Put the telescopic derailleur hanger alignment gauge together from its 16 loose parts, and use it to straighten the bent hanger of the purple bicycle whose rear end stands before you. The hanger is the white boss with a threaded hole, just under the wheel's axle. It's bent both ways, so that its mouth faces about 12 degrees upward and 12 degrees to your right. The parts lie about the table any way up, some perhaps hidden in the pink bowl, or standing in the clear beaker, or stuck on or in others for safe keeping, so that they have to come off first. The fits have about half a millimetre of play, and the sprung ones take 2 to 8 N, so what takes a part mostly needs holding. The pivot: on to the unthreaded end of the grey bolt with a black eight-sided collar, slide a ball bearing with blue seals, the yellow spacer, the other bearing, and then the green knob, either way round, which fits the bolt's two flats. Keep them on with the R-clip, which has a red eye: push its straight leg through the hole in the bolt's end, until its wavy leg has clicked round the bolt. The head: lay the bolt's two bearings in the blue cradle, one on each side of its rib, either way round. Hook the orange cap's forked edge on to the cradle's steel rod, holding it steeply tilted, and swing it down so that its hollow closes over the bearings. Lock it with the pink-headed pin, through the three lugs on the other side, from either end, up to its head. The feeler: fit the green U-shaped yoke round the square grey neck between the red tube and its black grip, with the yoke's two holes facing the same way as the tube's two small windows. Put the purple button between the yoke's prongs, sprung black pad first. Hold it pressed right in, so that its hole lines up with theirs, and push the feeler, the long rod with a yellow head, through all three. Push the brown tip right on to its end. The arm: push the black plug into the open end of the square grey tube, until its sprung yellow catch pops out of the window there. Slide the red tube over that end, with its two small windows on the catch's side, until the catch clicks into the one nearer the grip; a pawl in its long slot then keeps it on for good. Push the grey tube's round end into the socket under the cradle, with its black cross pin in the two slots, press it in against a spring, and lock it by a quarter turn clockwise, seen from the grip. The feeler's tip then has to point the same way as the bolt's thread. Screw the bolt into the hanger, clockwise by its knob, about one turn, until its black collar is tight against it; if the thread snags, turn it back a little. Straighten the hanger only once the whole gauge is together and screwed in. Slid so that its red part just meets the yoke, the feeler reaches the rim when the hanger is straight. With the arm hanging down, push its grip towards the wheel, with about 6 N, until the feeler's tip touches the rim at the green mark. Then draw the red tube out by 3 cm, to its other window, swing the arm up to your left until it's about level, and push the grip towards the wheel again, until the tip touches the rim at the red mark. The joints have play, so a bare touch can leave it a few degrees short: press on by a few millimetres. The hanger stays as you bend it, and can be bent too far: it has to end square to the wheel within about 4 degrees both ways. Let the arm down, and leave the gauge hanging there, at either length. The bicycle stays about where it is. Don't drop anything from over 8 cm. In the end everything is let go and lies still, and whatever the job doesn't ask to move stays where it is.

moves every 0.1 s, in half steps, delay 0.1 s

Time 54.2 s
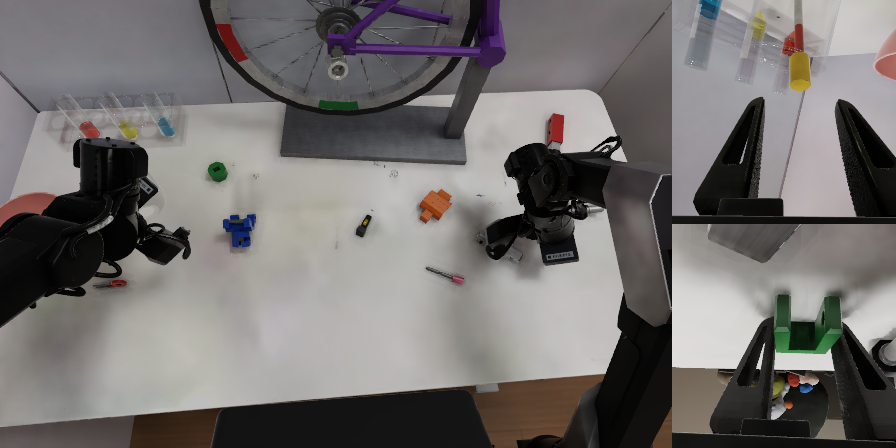C565 R599673319550587498503501600032 L419638330459564565428522434047

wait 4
R500484502
R500466502
R486448501506504504490
R472440503511508511490
R430456498525518523490
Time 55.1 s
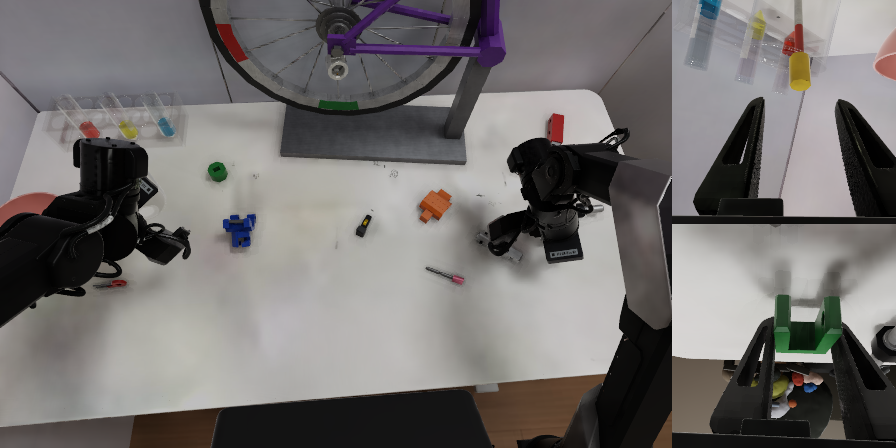C565 R598668318548588495506502600032 L419638330459564565428522434047

R396478493534526534490
R371488485536526540490
R363490483540528544490
R357490482542528546490
